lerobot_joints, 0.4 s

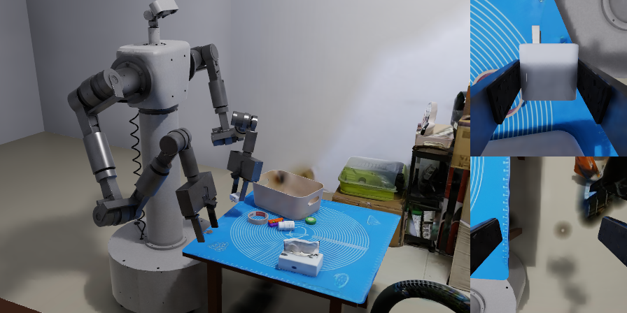R joints 121 -70 -82 -114 21 131 3, 398 -437 183, 26 -2 -97, -4 -100 1, 94. L joints -107 -102 150 -99 -24 109 52, 332 34 93, -14 -22 -97, -84 55 0, 48. Camera 941 -1679 931, -32 88 -34, 94 34 0
{"right_j1.pos": 120.8, "right_j2.pos": -70.3, "right_j3.pos": -82.2, "right_j4.pos": -114.4, "right_j5.pos": 20.9, "right_j6.pos": 131.5, "right_j7.pos": 2.7, "right_grip.pos": 100, "left_j1.pos": -107.4, "left_j2.pos": -102.5, "left_j3.pos": 150.4, "left_j4.pos": -98.5, "left_j5.pos": -23.7, "left_j6.pos": 108.8, "left_j7.pos": 52.0, "left_grip.pos": 51}

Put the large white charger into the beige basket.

{"right_j1.pos": 120.8, "right_j2.pos": -70.3, "right_j3.pos": -82.2, "right_j4.pos": -114.4, "right_j5.pos": 20.9, "right_j6.pos": 131.5, "right_j7.pos": 2.7, "right_grip.pos": 100, "left_j1.pos": -113.8, "left_j2.pos": -100.5, "left_j3.pos": 140.7, "left_j4.pos": -102.4, "left_j5.pos": -28.2, "left_j6.pos": 115.6, "left_j7.pos": 48.7, "left_grip.pos": 4}
